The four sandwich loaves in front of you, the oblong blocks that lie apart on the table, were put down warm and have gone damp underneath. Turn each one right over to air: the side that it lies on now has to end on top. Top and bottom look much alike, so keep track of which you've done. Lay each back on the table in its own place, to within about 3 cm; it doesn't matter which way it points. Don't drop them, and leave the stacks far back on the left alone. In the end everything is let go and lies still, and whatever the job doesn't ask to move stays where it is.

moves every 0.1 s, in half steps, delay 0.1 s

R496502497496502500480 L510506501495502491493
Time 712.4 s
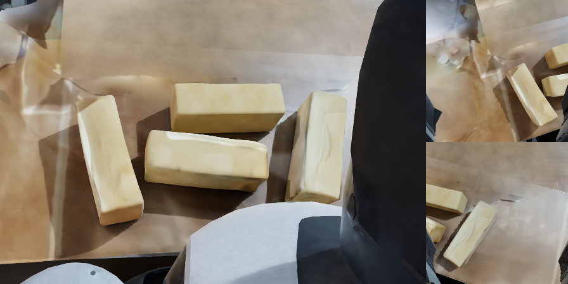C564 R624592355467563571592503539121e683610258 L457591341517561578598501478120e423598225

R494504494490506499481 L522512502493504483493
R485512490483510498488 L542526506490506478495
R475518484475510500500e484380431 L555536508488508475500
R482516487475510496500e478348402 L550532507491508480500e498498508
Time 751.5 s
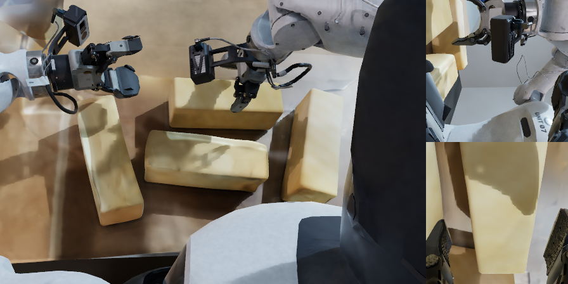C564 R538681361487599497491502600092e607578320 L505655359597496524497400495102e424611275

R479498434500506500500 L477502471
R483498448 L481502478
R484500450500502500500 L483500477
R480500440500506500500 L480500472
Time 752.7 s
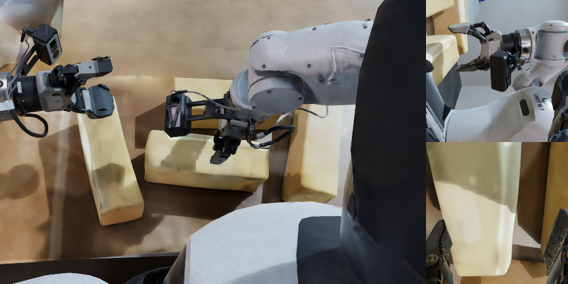C564 R530682334487599498500502600092e604571314 L495655348597496525497400495102e420610263

R493500483 L496502493
R495500487 L497502495
R496500489500502500500 L497500495
R496500489 L497500495
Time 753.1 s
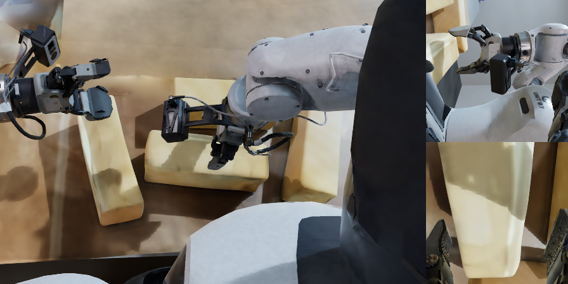C564 R529682332487599498501502600092e603570313 L494655347597496524497400495102e420610263

R496500489 L499502494
R496500489 L499502494
R497500495 L500502496
hold
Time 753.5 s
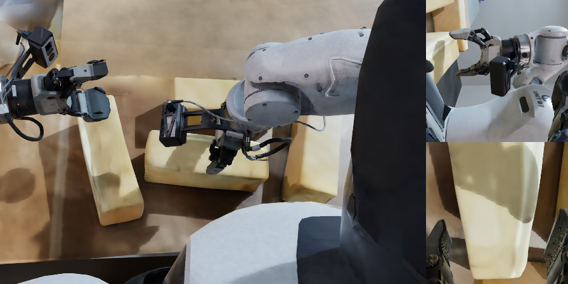C564 R528682330487599498502502600092e603570313 L493655346597496524497400495102e419610262

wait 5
R500510500502502499500
R500520500
R503536498
R503546498
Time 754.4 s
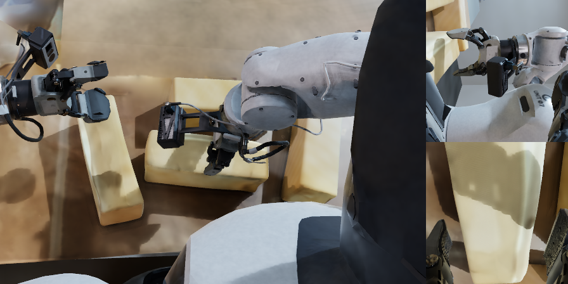C564 R528684330487599499503501600092e601571314 L494655346597496524497400495102e419610262

R503546498
R503542498
R503528498
R503518498
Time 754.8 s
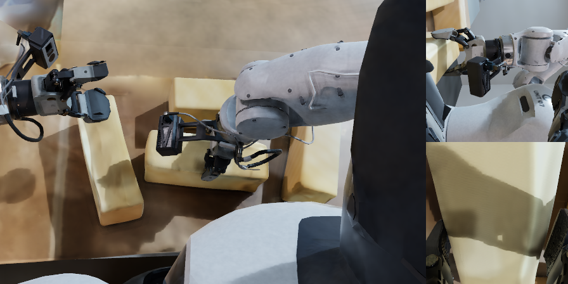C564 R528692330487599499503501600092e599575316 L494655346597496524497400495102e419610262

R502510499500502500460
R503506501500502500460
R503502501500500500460
R503502501500500500460
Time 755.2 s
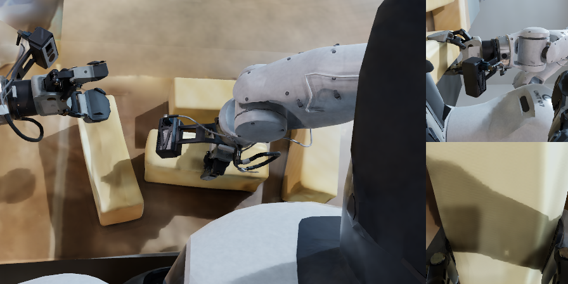C564 R528694329487599499503502600080e598576317 L494655346597496524497400495102e419610262

R503502501500500500460
hold
R501488502
R501474502
R499448503496500500490
